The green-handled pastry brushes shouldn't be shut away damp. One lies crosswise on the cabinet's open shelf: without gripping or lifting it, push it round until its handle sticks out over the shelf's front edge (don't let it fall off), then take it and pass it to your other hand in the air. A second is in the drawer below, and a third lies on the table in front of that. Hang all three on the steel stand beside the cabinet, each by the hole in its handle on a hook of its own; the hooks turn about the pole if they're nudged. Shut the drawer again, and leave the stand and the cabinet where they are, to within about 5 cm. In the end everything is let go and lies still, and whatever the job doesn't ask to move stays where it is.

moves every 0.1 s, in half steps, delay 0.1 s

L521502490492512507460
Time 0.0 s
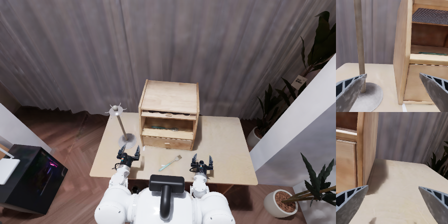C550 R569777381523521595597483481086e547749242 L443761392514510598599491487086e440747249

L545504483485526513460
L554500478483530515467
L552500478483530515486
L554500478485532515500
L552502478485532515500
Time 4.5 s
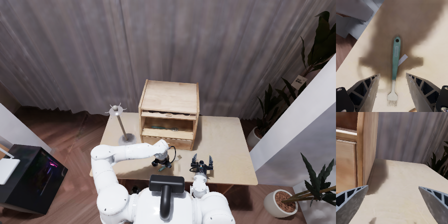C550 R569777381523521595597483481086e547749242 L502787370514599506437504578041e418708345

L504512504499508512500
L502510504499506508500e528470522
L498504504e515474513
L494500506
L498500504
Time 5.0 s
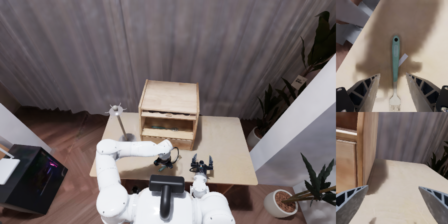C550 R569777381523521595597483481086e547749242 L503789370508600505441501581041e424703350

L498500504
hold
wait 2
L498518502500500502492
L498534502500502502492
L500540496498502500495
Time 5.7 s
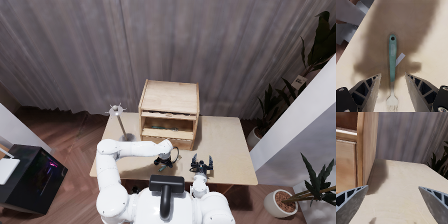C550 R569777381523521595597483481086e547749242 L503791372507600506441499581036e425703350

L500532494e513484509
L500524496e515470513
L494516506
L496514502
L500514498e513478509
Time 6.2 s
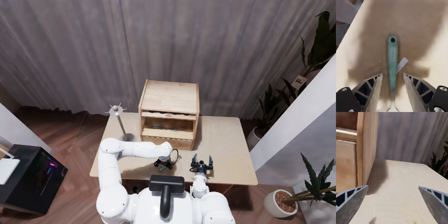C550 R569777381523521595597483481086e547749242 L503798372507600505442500581033e427701351

L502518496e519472513
L496514504
L498512502
L500506498500500500468
L502504496500500500468e508486505
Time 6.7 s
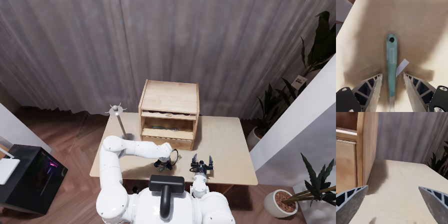C550 R569777381523521595597483481086e547749242 L503801372507600506442500581026e430699353

L502502496498500500482e508486505
L500502496498502500489
L498502496500500500489
L498502496500500500489
L502502494
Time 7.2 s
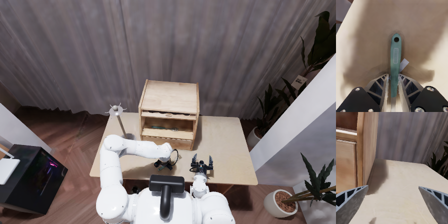C550 R569777381523521595597483481086e547749242 L503801372507600506442499581012e431697353

L502502496
hold
hold
L498470496
L497440492
L500436504502500498490
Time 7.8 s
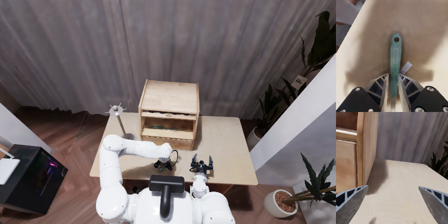C550 R569777381523521595597483481086e547749242 L502798370507600504442501581012e429695353

L486440507507496487490e459444489
L466438507510490479490e426444472
L470456506507494487490
L472462502507494483490
L462452507510490473490
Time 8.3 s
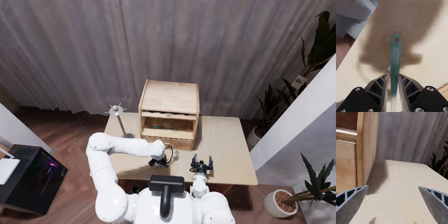C550 R569777381523521595597483481086e547749242 L497785371518598509438504578012e416686347

L466460507508490479490
L470460502508490479490
L460450505510488473490
L464464507507490481490
L468462504509492481490
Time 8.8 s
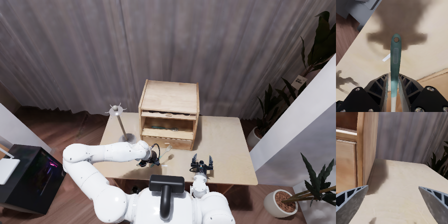C550 R569777381523521595597483481086e547749242 L487775372537591519432512572012e396684330

L460450507512490473490
L466462507508490479490
L468462506506490479490
L458450507510488473490
L463464509509490481490
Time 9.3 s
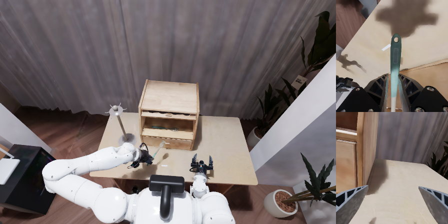C550 R569777381523521595597483481086e547749242 L480766372551581527430521569012e385685313

L468464506509490481490
L459450509512488473490
L465464509509490481490
R482500505503490488460 L484484505474464478490
R465498509508480475460 L498492504445440464490
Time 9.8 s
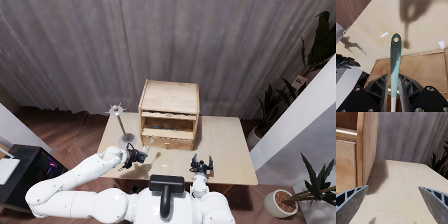C550 R568777381522520595597482482080e548749242 L470756374563567539427535558012e380688291

R457502511508476471464 L498496504439432461490
R457504511508476471482 L498498506439432463490
R457502511508476471493 L498498502437434463490
R459502511508478471500 L498496502439434461490
R459500511510478471500 L498496504439432461490
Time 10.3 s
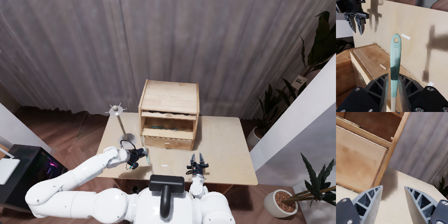C550 R557777384505509599591458499037e556749244 L470756374563567539437574476012e380688291

R457500511508476471500 L498498504437434463490
R459502511508476471500 L500496502437434463490
R459500511510476471500 L498496504439434461490
R459502511508476471500 L498496504439434461490
R459500511508476471500 L496498506437432463490
